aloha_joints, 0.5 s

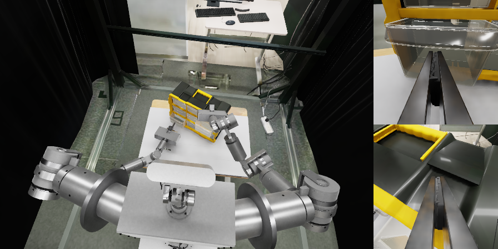R joints 139 -90 -118 -85 -14 90 32, 608 -109 318, 80 5 -60, 6 -100 -1, 0. L joints 69 94 -59 -39 105 32 -118, 615 122 79, 94 -26 -21, -27 -96 0, 0. Camera -170 -16 1394, 52 3 -86, 11 -99 3
[1.197, 1.646, -1.027, -0.683, 1.840, 0.551, -2.059, 0.00, 2.426, -1.573, -2.054, -1.476, -0.250, 1.569, 0.552, 0.00]

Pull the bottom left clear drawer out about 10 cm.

[1.340, 1.598, -1.009, -0.870, 1.789, 0.572, -1.980, 0.00, 2.427, -1.573, -2.054, -1.476, -0.249, 1.571, 0.552, 0.00]
